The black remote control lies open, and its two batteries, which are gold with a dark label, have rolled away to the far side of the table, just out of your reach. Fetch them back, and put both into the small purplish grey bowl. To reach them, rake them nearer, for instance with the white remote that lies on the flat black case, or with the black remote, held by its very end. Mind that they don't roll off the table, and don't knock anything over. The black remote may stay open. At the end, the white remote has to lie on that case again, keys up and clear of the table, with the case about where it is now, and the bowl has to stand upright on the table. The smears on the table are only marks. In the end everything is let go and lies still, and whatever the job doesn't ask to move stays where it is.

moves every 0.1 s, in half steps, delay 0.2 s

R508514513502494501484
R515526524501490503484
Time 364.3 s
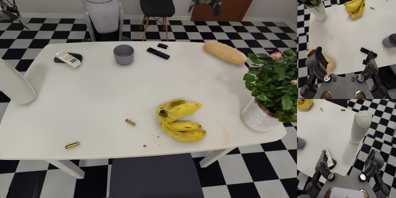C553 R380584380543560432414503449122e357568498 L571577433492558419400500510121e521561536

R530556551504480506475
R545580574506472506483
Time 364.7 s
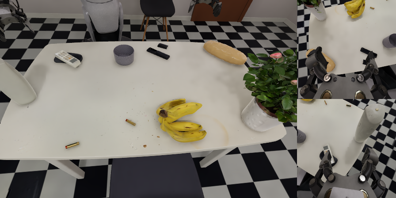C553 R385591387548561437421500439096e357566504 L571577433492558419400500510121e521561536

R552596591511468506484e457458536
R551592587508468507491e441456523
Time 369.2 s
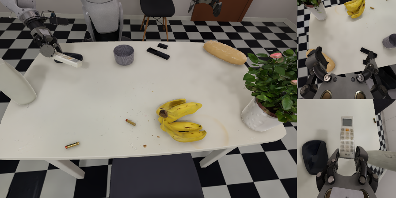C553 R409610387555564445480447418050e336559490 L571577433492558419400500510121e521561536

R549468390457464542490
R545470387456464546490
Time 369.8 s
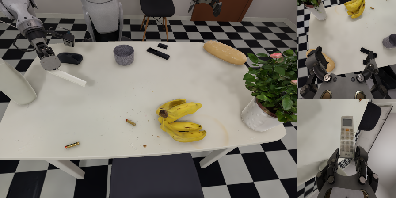C553 R422603354548560436541420455050e338560452 L571577433492558419400500510121e521561536

R547480387466466552490e551450382
R546482385466468552490
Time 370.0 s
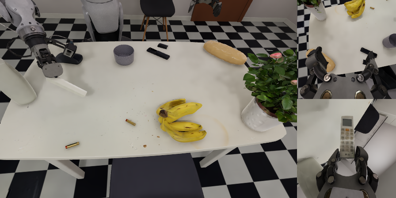C553 R426602343544560434560425472050e342557441 L571577433492558419400500510121e521561536

R546482385466468553490
R547484387469468555490
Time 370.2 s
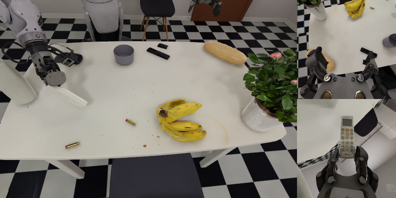C553 R430602332541561432576436489050e348552430 L571577433492558419400500510121e521561536

R550486391471468556490e601418409
R548484392474468554490e619408420
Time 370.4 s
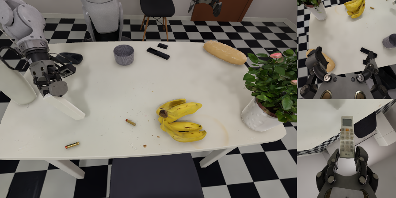C553 R434601321537561429588453505050e356547420 L571577433492558419400500510121e521561536

R541480392473470556490
R532480418481480542490
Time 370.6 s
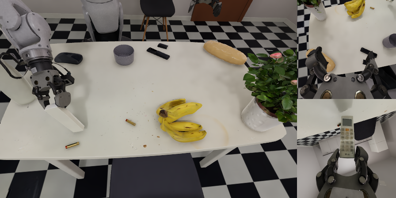C553 R439602311534561429594471520050e367539412 L571577433492558419400500510121e521561536

R527484450488486528490
R517492476493492512490
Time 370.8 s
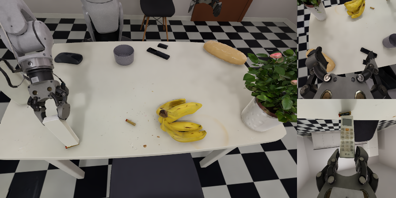C553 R442601300529561426595491530050e380533407 L571577433492558419400500510121e521561536

R507494492
R503498499
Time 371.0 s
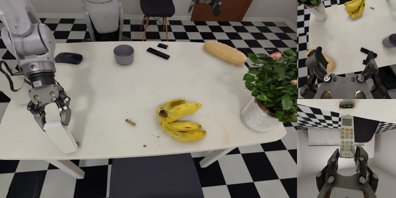C553 R444600296528561426594499535050e389531407 L571577433492558419400500510121e521561536

hold
hold
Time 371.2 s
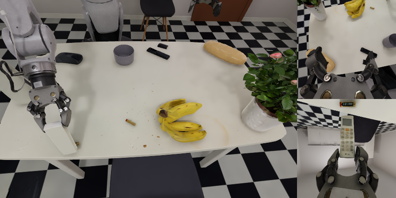C553 R445599296528561426594500535050e391531407 L571577433492558419400500510121e521561536

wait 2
R502502501
R502508501
R501518503
R501526504
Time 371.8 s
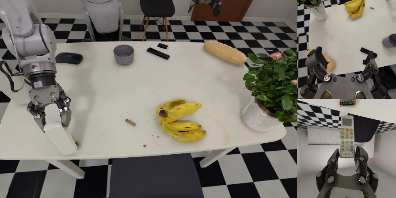C553 R445599296528560425594500535050e391531407 L571577433492558419400500510121e521561536

R498522510502500501490
R498516516
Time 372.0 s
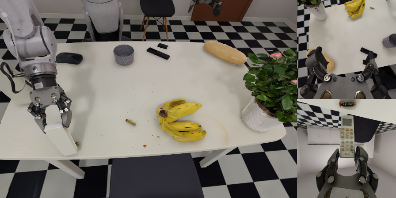C553 R445600296528560425594500535050e392531408 L571577433492558419400500510121e521561536

R492508521502502501490e463478484
R487504525502504501490e456468482
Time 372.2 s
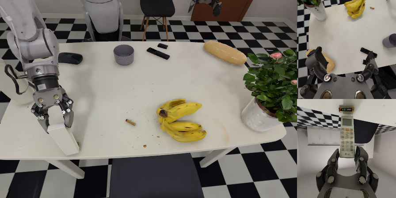C553 R445603297528561426594500535050e392532408 L571577433492558419400500510121e521561536

R483498530500506506490
R485496535501512503490
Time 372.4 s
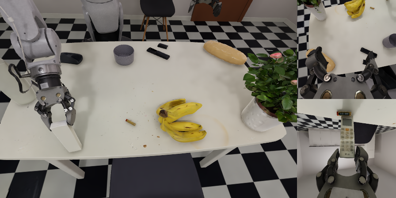C553 R445604300528561426594498534050e389531407 L571577433492558419400500510121e521561536

R492500546502516501490
R495500549501520498490
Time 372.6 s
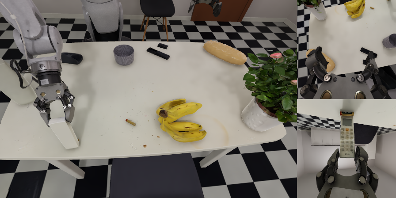C553 R443604303523562425595501530050e384528406 L571577433492558419400500510121e521561536

R500500559503520499490e478490496
R500502566503518499490e479494499
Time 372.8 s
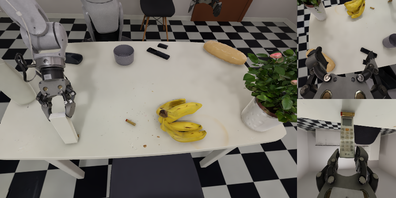C553 R442603307518562423597501523050e381527405 L571577433492558419400500510121e521561536

R500500570502512501490
R497500571503512499490
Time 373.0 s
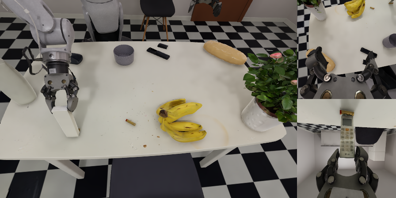C553 R442604314512562423599500516050e379527405 L571577433492558419400500510121e521561536

R498504576504508499490
R499506578504504499490
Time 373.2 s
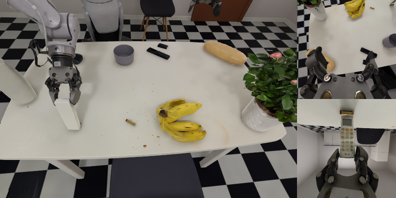C553 R442603319509562422599501512050e377527405 L571577433492558419400500510121e521561536

R498504576
R497498571
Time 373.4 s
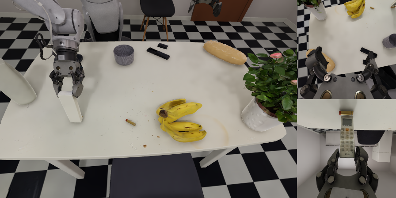C553 R442603328506563423600500508050e374528405 L571577433492558419400500510121e521561536

R496494569499494502490
R497498573502492501490
